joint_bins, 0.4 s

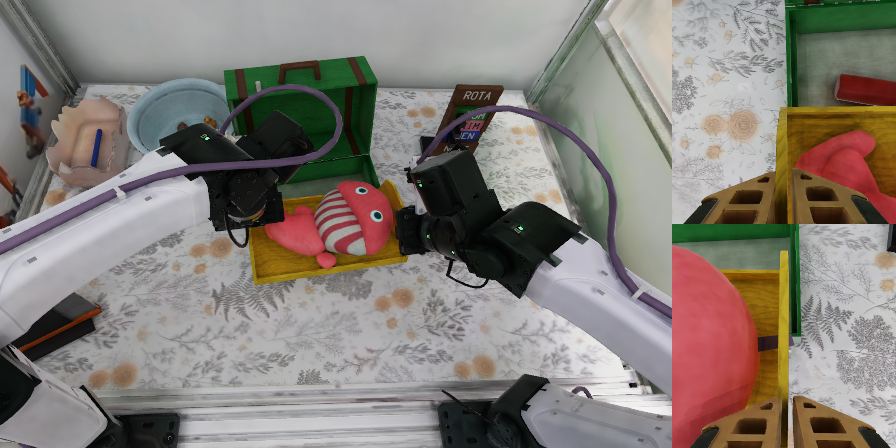R joints 34 70 55 -40 11 21, 285 -156 173, 57 15 -81, 17 -98 -6, 5. L joints -43 99 86 -63 -24 -48, 316 101 168, 42 13 -90, 17 -98 -7, 5. Camera -5 1 702, 48 -7 -88, -4 -100 6

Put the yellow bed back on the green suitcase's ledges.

108 167 155 138 114 116 0 146 159 164 130 133 140 0
